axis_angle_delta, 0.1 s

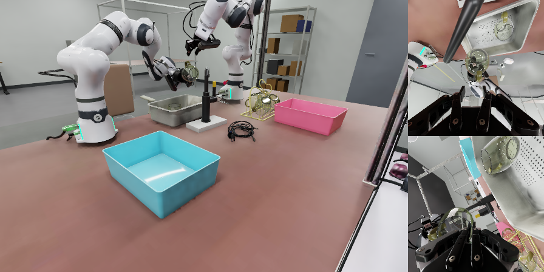R 15 55 227, 97 -23 0, 9 41 -91, 8. L 53 32 378, -71 16 -68, -17 -98 -6, 46. Camera 990 -823 429, -64 65 -40, 71 70 1

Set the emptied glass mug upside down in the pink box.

right position: -0.1 0.0 0.6; rotation: -0.79 -0.60 0.15 12.2; gripper: 0.0
left position: -0.9 -0.2 0.4; rotation: 0.37 0.26 -0.89 2.2; gripper: 4.6
